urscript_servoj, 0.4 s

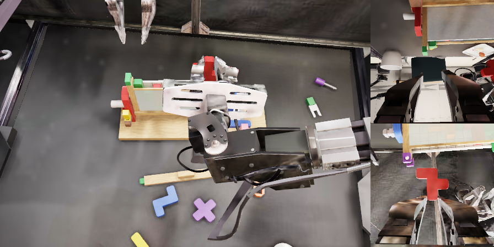R joints 7 13 9 -67 80 -66, 159 -44 248, 90 11 -43, -10 99 7, 16. L joints 47 33 -32 -42 116 -62, 209 98 237, -77 -9 -64, 9 -100 3, 27. Camera -168 -42 699, 42 5 -90, 11 -99 -1
servoj([0.1146, 0.2320, 0.1491, -1.1764, 1.4027, -1.1597]) # right
rq_move(197) # right
servoj([0.8202, 0.5719, -0.5526, -0.7288, 2.0264, -1.0875]) # left
rq_move(158) # left

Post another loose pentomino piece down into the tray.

servoj([0.1106, 0.2546, 0.2293, -1.2815, 1.3992, -1.1059]) # right
rq_move(255) # right
rq_move(157) # left
